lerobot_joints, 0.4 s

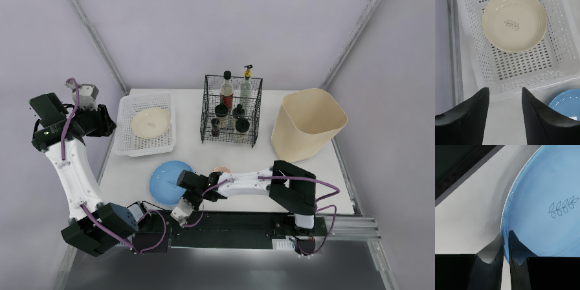R joints 76 112 69 -16 -10 -72, 118 139 28, -3 54 -84, 49 74 46, 3. L joints 35 66 75 -50 33 25, 286 410 290, 83 -7 -56, -8 -100 0, 36. Camera -123 10 837, 51 2 -86, 2 -100 -1
{"right_j1.pos": 75.9, "right_j2.pos": 112.3, "right_j3.pos": 69.4, "right_j4.pos": -15.9, "right_j5.pos": -10.1, "right_j6.pos": -72.2, "right_grip.pos": 4, "left_j1.pos": 35.0, "left_j2.pos": 66.4, "left_j3.pos": 75.1, "left_j4.pos": -50.1, "left_j5.pos": 32.7, "left_j6.pos": 24.7, "left_grip.pos": 41}

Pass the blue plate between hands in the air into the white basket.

{"right_j1.pos": 75.6, "right_j2.pos": 109.6, "right_j3.pos": 72.7, "right_j4.pos": -23.8, "right_j5.pos": -10.7, "right_j6.pos": -72.8, "right_grip.pos": 0, "left_j1.pos": 32.7, "left_j2.pos": 63.7, "left_j3.pos": 74.6, "left_j4.pos": -54.8, "left_j5.pos": 29.2, "left_j6.pos": 17.0, "left_grip.pos": 42}
